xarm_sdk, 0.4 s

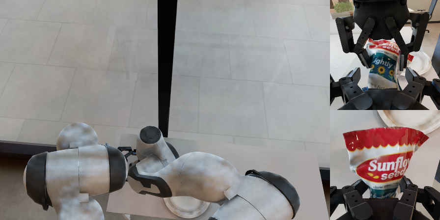R 415 136 145, 0 9 -100, -100 -2 0, 59. L 415 166 146, 11 -94 -33, -99 -10 -6, 81. Camera 80 54 1240, 49 1 -87, 6 -100 2
right.set_servo_cartesian([415.1, 135.7, 144.7, 180.0, 5.0, -88.7])
right.set_gripper_position(590)
left.set_servo_cartesian([414.7, 166.0, 146.2, -168.9, -70.4, -94.9])
left.set_gripper_position(813)

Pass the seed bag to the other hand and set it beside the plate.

right.set_servo_cartesian([415.0, 136.4, 144.3, 180.0, 5.0, -88.6])
right.set_gripper_position(192)
left.set_servo_cartesian([412.5, 164.2, 142.7, -167.5, -68.4, -96.2])
left.set_gripper_position(228)
